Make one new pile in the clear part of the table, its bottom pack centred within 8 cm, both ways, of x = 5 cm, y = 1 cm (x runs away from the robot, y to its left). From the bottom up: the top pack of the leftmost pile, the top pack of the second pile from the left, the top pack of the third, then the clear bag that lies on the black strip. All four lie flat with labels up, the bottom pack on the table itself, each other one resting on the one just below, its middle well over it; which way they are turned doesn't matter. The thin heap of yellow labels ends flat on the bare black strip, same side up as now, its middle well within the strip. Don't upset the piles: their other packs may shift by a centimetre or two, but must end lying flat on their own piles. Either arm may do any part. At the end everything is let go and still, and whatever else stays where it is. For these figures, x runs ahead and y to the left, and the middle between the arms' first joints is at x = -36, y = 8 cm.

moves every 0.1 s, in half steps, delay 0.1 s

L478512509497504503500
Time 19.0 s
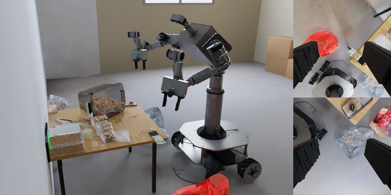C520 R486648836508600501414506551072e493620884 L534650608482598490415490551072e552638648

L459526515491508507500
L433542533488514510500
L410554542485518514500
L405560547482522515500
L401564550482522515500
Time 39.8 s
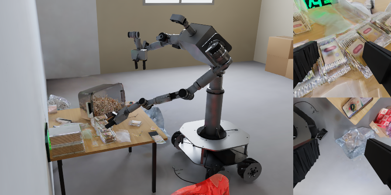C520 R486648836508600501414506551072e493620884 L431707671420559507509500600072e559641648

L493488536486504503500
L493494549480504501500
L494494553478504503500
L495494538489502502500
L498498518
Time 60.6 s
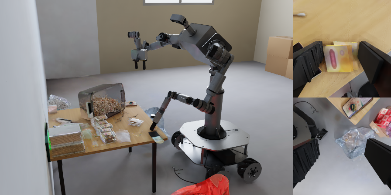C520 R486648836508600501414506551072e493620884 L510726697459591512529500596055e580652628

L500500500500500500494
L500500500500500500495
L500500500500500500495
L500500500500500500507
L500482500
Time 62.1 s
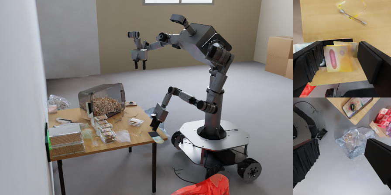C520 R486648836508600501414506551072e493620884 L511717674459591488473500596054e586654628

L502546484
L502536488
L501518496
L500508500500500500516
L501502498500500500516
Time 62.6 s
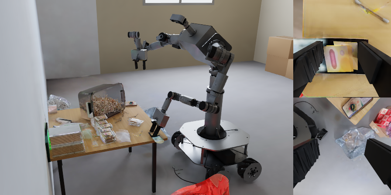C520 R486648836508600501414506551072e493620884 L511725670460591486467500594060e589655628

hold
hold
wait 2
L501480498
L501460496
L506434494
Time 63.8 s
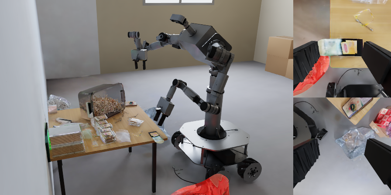C520 R486648836508600501414506551072e493620884 L519699665460590486467500594070e590654623

L522468491
L504492499
hold
hold
hold
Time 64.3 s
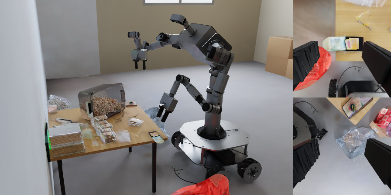C520 R486648836508600501414506551072e493620884 L523693663460591486467500594070e593655624

hold
hold
hold
hold
hold
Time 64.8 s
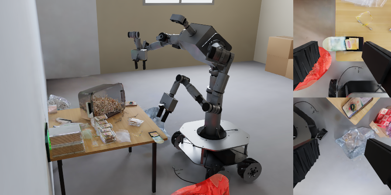C520 R486648836508600501414506551072e493620884 L523693663460591486467500594070e593655624

hold
hold
hold
hold
hold
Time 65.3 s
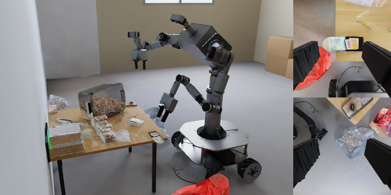C520 R486648836508600501414506551072e493620884 L523693663460591486467500594070e593655624

done
